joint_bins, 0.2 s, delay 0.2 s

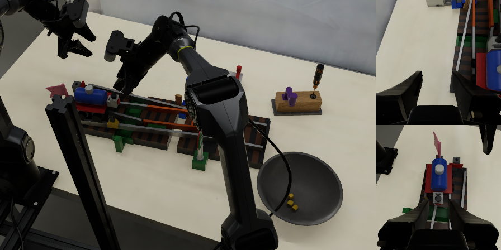R joints 41 123 -105 38 61 -74, 281 153 177, -15 60 -79, 97 24 1, 30. L joints 19 97 -70 -39 64 113, 365 298 179, 34 -49 -80, -93 -32 -20, 47. Camera -360 -317 960, 57 25 -78, 40 -92 0

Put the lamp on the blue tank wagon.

done
